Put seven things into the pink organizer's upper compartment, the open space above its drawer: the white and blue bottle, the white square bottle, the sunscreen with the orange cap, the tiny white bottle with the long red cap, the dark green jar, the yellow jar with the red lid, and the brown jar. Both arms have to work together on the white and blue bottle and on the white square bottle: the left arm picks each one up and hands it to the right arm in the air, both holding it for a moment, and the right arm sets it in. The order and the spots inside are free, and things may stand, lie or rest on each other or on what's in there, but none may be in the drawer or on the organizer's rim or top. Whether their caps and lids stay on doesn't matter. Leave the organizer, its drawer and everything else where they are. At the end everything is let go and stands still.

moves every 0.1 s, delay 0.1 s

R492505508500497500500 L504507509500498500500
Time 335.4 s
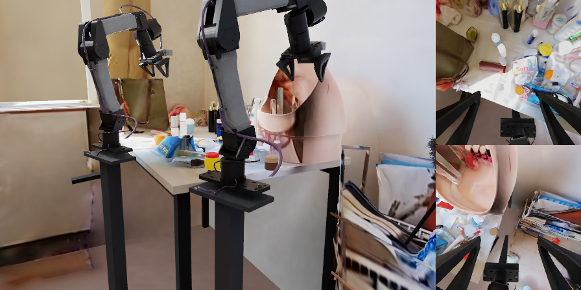C512 R566508508531588536574501433090 L435506630531588536573502431090

R485509516500494500500 L509513517499496500500
R477514524501491500500 L514521527499494500500
R475513528502491498500 L518526534499492500500
R475511530503491497500 L519526538501491499500
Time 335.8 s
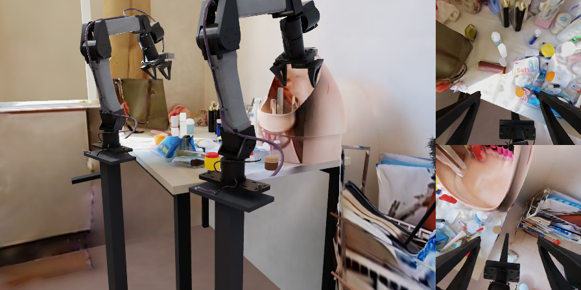C512 R560513513526590536580502440090 L437511633530589535574501433090

R476510531504491497500 L520524539502490499500
R478510532504492497500 L519522540502490498500
R478511532504492497500 L520522540502490498500
R477511533504492497500 L519523540502490498500
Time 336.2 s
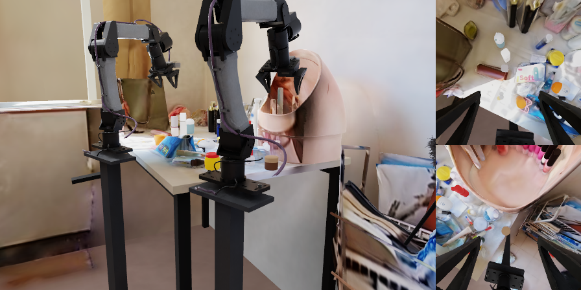C512 R550518522520590540587502451090 L442520644526590535579501439090

R477511533505492497500 L519523540503490499500
R477511533505492497500 L520521540503490498500
R478512534505492498500 L521520541503490498500
R478513535504492498500 L521517542504490498500
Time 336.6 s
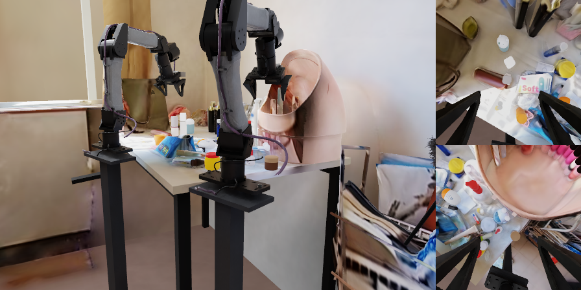C512 R539524532515589544593502464090 L448531655521592534585500447090

R478515536504492499500 L521516542504490498500
R476516536503492499500 L521517541504490498500
R476515536504492499500 L520518541503490498500
R475515537504491499500 L520520540503489499500
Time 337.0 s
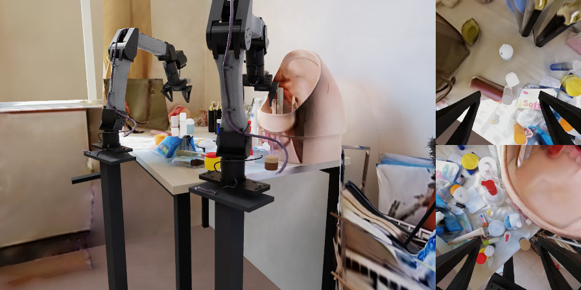C512 R531529541511588545596502474090 L453538665518591536589501453090

R475515536504491499500 L520520540502490499500
R475516536504491499500 L518523537502490499500
R475515536504491499500 L516525535502490499500
R474516537504490499500 L512525528502492499500
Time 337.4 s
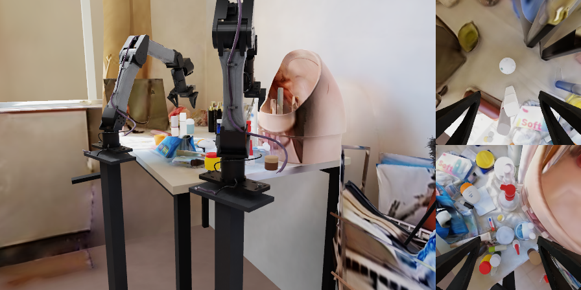C512 R522535550505588547599502485090 L458546676515592537592500461090

R473516537504490499500 L509523524502493499500
R473515537504490499500 L506513516503495499500
R472512538505489499500 L504504512503496499500
R472510540505489499500 L503498510503497499500
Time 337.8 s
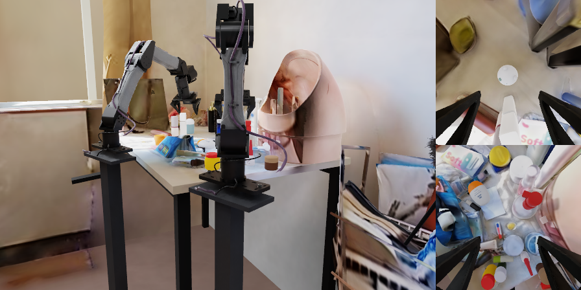C512 R512544560500589546600502497090 L460553681513592537594500466090

R471507542506488499500 L502498508503498500500
R470505544507487499500 L502499507503498500500
R470506543507487500500 L501501506
R469507542506487500500 L501502506
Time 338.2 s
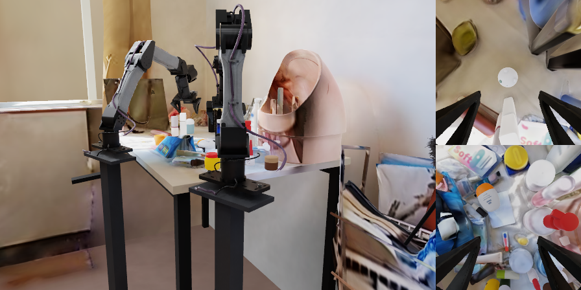C512 R503550570496589546600500509090 L460552682513591539594500467090

R469507539506487501500 L501502505
R475502531506490501500 L501502505
R479503527505491501500 L501502504
R482503525505491501500 L501502504
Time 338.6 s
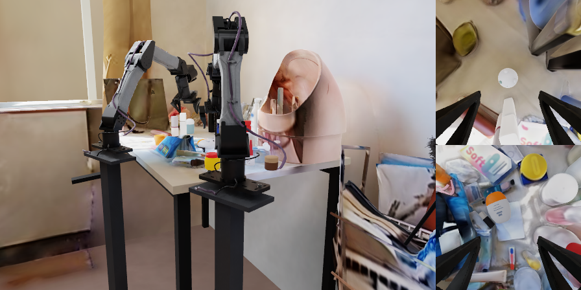C512 R497554577491588547599500517090 L460552682513591539594500467090

R483504525505491501500 L501502504
R484505522504492501500 L501502504
R486502518504493501500 L501502504
R488500517504494501500 L501502504
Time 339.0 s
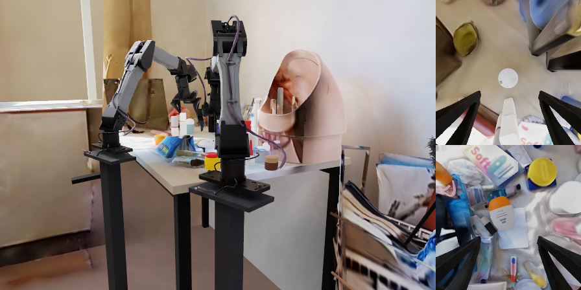C512 R494557581489588547597500523090 L460552682513591539594500467090

R489500515504494501500 L501503503
R490501515504495501500 L502503503
R490503514503495501500 L501503503
R490503514503495501500 L501503503
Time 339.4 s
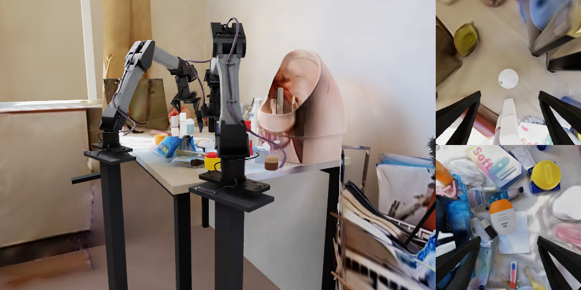C512 R493559583488587547597500525090 L460552682513591540595500467090

R490502514503495501500 L501503503
R490499513503495501500 L501503503
R491497511503496501500 L501503503
R492496510504496501500 L501503503
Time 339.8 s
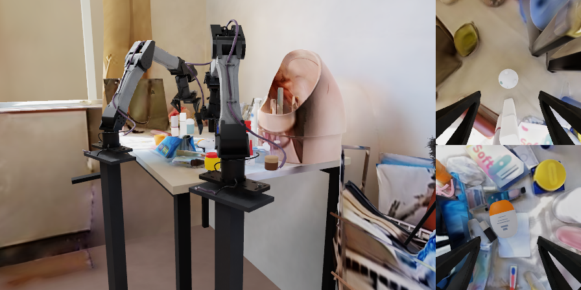C512 R492561585487587547596500527090 L460552682513591540595500468090

R492496509503497501500 L501502502
R492497509503497501500 L501501502
R492497508503497501500 L502499502
R492497508503497501500 L502499502
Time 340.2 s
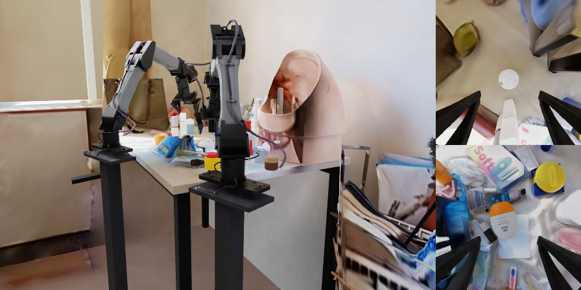C512 R492560585486587547596500528090 L460553683513591540595501468090

R493497508502497501500 L502500501
R493498507502497501500
R493498507502497501500
R493498507502497501500
R493498507502498501500
R493498507502498501500
R494498506502498501500
R494497506
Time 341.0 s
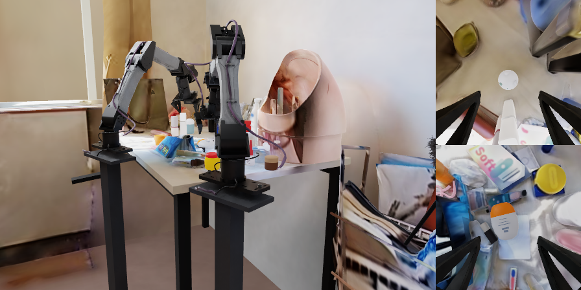C512 R491560585486587548596500529090 L461553683513591540595501468090

R495498506
R495498506
R495498506
R495498506
R495498506
R496498505
R497498505
R497498504
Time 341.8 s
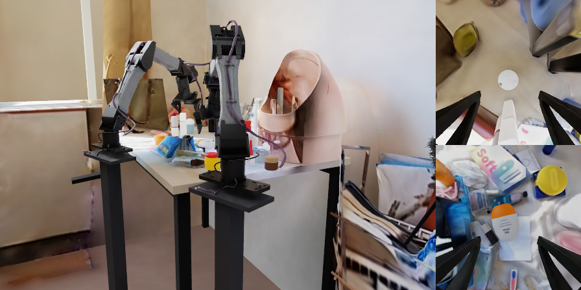C512 R491560586485586548596500529090 L461553683513591540595501468090

R497498504
R497498504
R497498504
R497498504
R497498504
R497498504
R497499503
R498500502
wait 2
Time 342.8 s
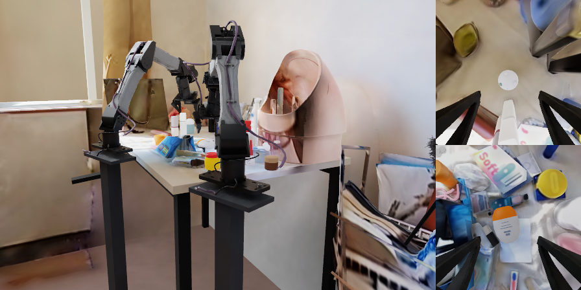C512 R490560587485586549595500530090 L461553683513591540595501468090

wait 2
R495505510502497501500 L501508506498500499500
R490511519505494502500 L501517512497500498500
R489520521504494502500 L501526516496500498500
R489525518503495501500 L500531515496500498500
R493516512502497500500 L498522511497500498500
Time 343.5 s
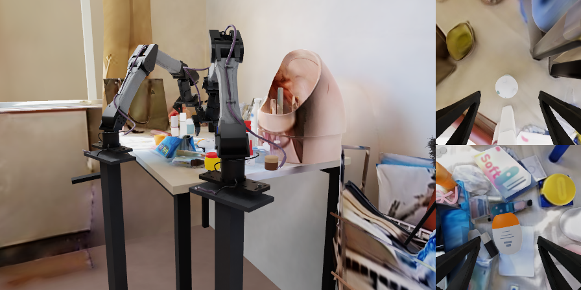C512 R487566592481585549594501534090 L462560687513592538595500469090

R494512512 L500516510
R496509512 L502512509
R496510512 L504512509
R498510507 L501511507
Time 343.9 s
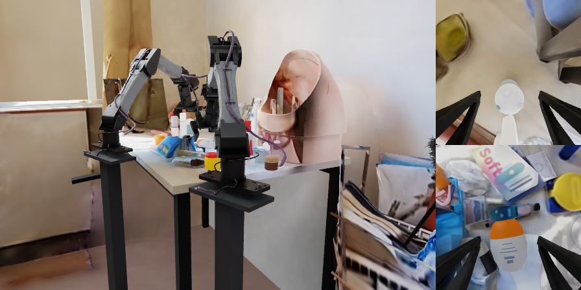C512 R486571595480584551593500536090 L462565689513592537595499469090

R498509504499500500500 L500511505
R499507504 L499509504499501499500
R498507504 L499509504
R499507500 L498508503
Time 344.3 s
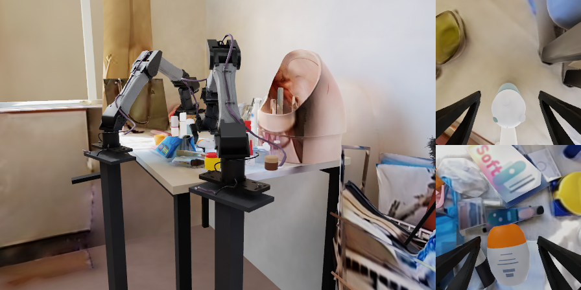C512 R485573597480584551593500536090 L463568690513592537595499469090

R500507497498501500500 L498506499499501501500
R502505495497501499500 L499504496499502502500
R504505493497502499500 L499503493498502502500
R504505493497502499500 L498503493498502502500
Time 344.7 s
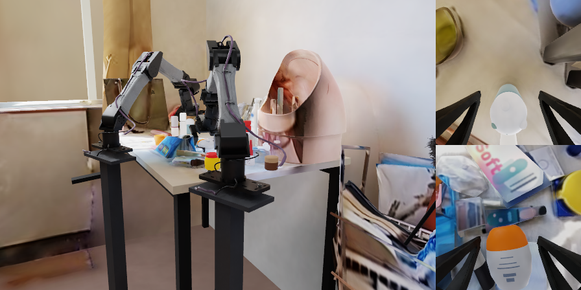C512 R485574597480584550593500536090 L463569690513592537595499469090

R503505493497502499500 L497503494498501502500
R503505493497502499500 L497503494498502502500
R503505493497502499500 L497503494498502502500
R503505493497502499500 L497504494498501502500
R503505493497502499500 L497504494498501502500
R503505493497502499500 L497503494498502502500
R503505494497501499500 L497503494498502502500
R502504494 L497504494498501502500
R502504495 L497504494498501502500
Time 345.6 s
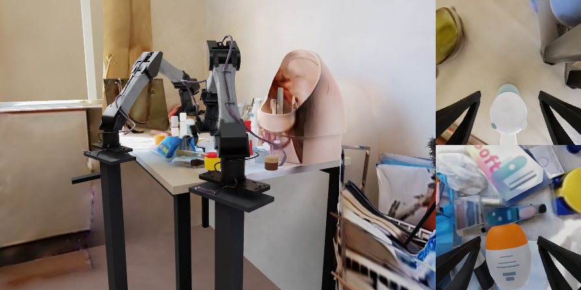C512 R485575596481585549593500536090 L463569690513592537595499469090

R502503496 L497504494498501502500
R502503496 L497503494498502502500
R502503496 L497503494498502502500
R502503497 L497504494498501502500
R502503497 L497503494498501502500
R502503496 L497503494498501502500
R502503497 L497504494498501502500
R502503497 L496503494498501502500
R502503497 L496503495498501502500
R502503497 L496504495498501502500
R502503497 L495505491498501502500
R501502497 L493507488498501502500
R501502497 L494506489498501502460
R501502497 L497498493500501500460
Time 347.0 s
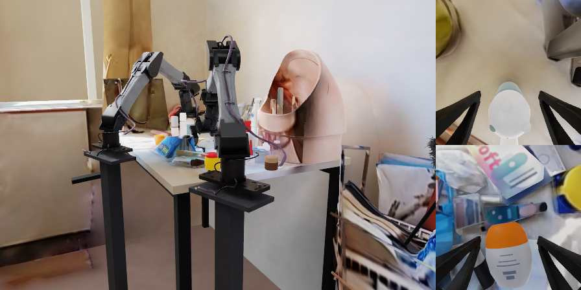C512 R485575596481586548593500536090 L461573687510594534595501469072

R502503496499501500461 L500489499502501499460
R503503494499501500461 L500489499502501499479
R503502495500501500479 L500489499502501499485
R503501496500501500487 L500489499502501499485
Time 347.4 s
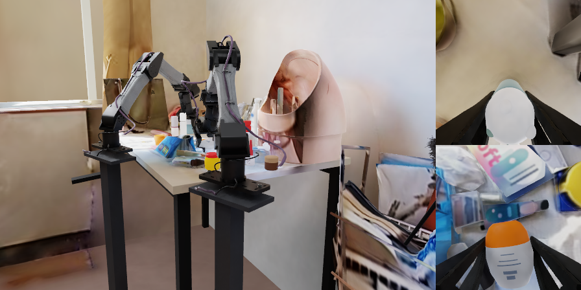C512 R486576595482586548593500536065 L461573687510594534595501469045

R502500496499501500487 L500488499502501499485
R502500496499500500487 L500488499
R503490494 L500478499
R504480492 L500468499
R505470488 L500457499
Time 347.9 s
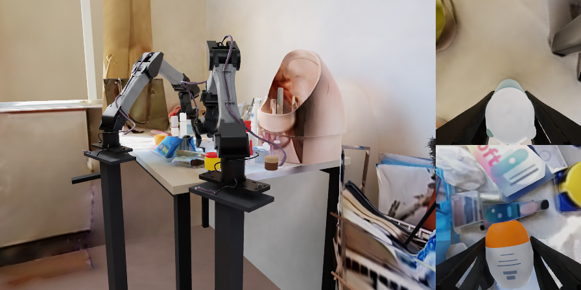C512 R486576595482586548593500536065 L461573687510594533595501469045

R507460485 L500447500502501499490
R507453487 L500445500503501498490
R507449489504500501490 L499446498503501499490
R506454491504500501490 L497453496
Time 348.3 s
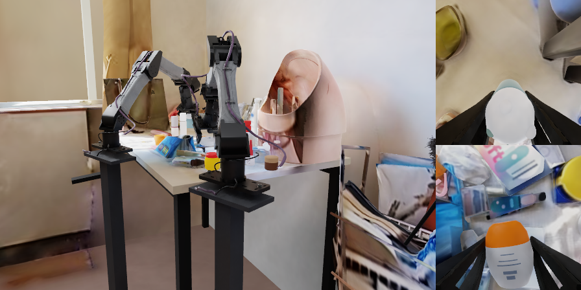C512 R486570590482588545593501536065 L462565688510594534595501469045

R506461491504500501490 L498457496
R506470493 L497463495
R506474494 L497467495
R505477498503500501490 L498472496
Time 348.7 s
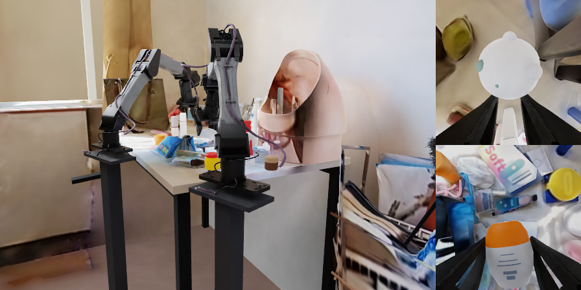C512 R487563587482587545594501535065 L462559688510594534595501469032

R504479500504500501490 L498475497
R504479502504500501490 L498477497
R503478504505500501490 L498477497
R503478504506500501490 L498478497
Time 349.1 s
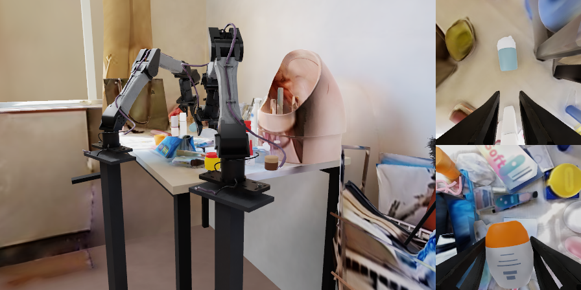C512 R487563586482588543594501535065 L462557688510594534595501469030

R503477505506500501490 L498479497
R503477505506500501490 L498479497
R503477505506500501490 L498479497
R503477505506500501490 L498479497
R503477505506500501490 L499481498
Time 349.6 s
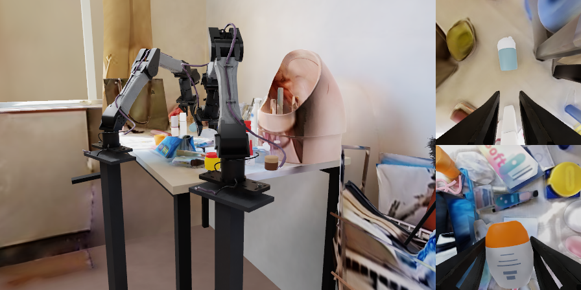C512 R487562586482589543594501535065 L462556688510594534595501469030

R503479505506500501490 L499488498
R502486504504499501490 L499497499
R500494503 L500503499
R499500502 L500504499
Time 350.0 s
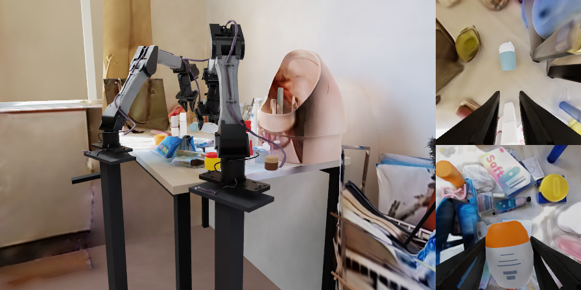C512 R489557587482586547594500535065 L461551687511593536595501469030

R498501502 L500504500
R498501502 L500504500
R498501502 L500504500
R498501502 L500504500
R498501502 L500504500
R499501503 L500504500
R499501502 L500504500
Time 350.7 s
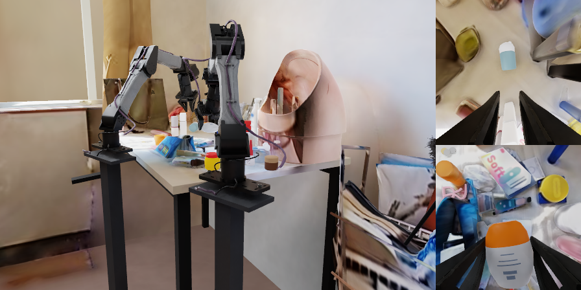C512 R488557586482586547594500535065 L461551687511593536595501469030

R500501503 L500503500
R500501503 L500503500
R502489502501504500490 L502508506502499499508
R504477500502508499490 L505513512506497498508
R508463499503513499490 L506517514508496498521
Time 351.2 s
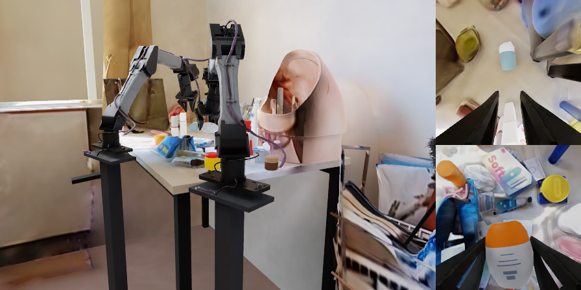C512 R488557586482587547594501535065 L462552688511592537595501469037

R511450498504517498490 L506517514509494497517
R513445499505519498490 L507510514510493496509
R518449495505522498490 L507507515512492495515
R521457489503523498490 L507505516513492494515
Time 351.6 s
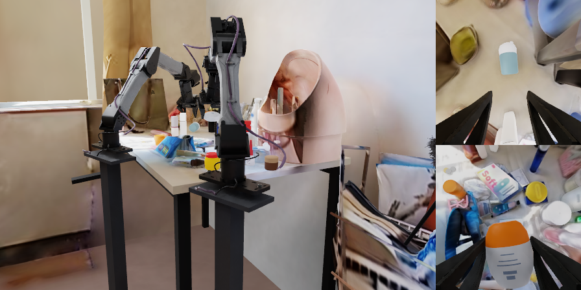C512 R492541586490584554598499520065 L462559690509590542596504472060

R518473488501519498490 L506500514511493494508
R523477486501520497490 L506499515510493494510
R529478485503522497490 L506500515510493494510
R537481481504525497490 L506505515509494495509
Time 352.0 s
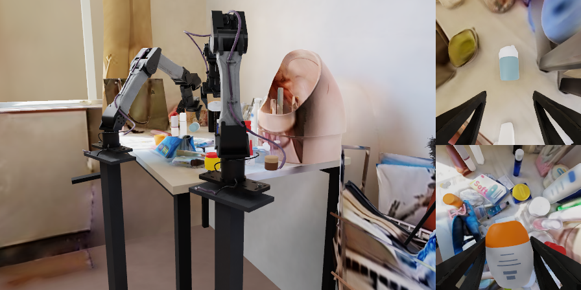C512 R497534583499583555600497506065 L463562692509587549597503476074

R542484478504526497490 L505509515507495496500
R548493475503527497490 L506515518505496497500
R549498476502527497490 L504527518502497498500
R547500476502526496490 L504535518500497499500
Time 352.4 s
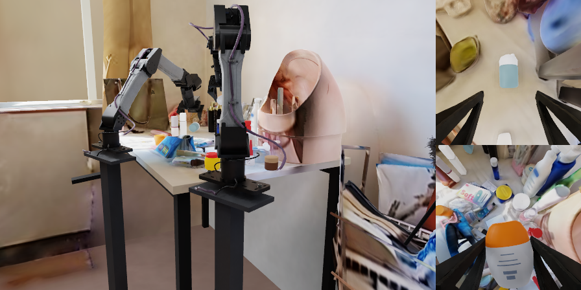C512 R508528576512581557599496484065 L465562695510583554598502478080

R546498477503526496490 L503539518
R547496477504526496490 L503536518
R548495477505527496490 L502532519
R549496479505528496490 L501527519501498498500
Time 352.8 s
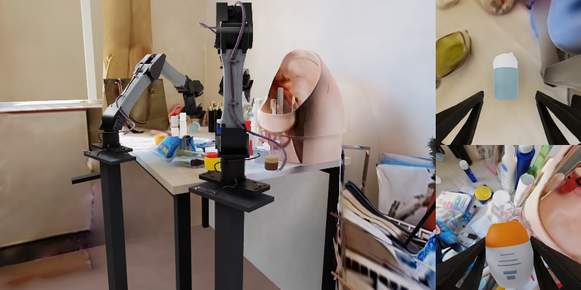C512 R523527568528579554591495459065 L467571699509584553598503478080

R549497481505528496490 L500526517
R549498485505529495490 L499517513
R550500488505531495490 L499509509
R549500491505531495490 L499506507
